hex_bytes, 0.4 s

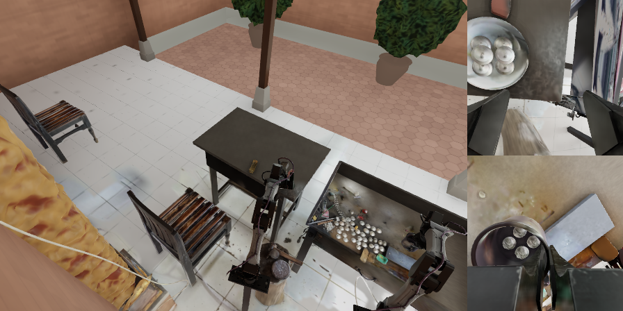R 965 1256 546, 51 86 7, 26 -7 -96, 5. L 335 1253 942, 62 56 55, 78 -40 -48, 86. Camera 1379, 0 72 69, 100 0 0

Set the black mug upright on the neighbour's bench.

6BF5C16CC92780865BFFF762A4685068C7F394E000
